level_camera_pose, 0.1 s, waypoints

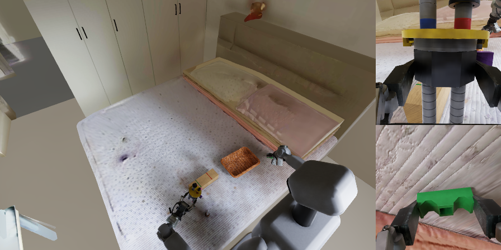R 742 1479 1010, 7 87 49, -99 0 15, 62. L 38 1314 585, 60 -2 80, 80 14 -59, 64. Camera 1495, 0 73 69, 100 0 0
R686870502507587549401500515062 L509828396560498580580514441064

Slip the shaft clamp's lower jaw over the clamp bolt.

R685866503508586550401500515042 L506825394559498580580515442045
